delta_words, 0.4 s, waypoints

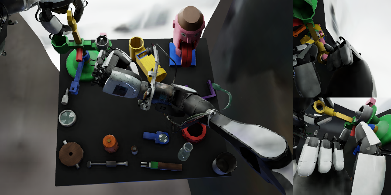R -99 710 414, -51 54 67, 84 46 28, 20, tips 42 89 60, 44 44 65, 24 70 -1, 38 69 -17, 50 68 -32. L -188 645 462, 47 84 -25, 48 -1 88, 19, tips 23 -89 74, 22 -42 76, 20 -72 15, 37 -71 4, 53 -69 -8. Camera 854, 0 93 37, 100 0 0

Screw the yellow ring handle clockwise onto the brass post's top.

R right 2 up 1 away 1 tipaway 0 open 6t500500500i500500500 L up 2 cw 1 tipleft 1 close 19t500500500i500500500
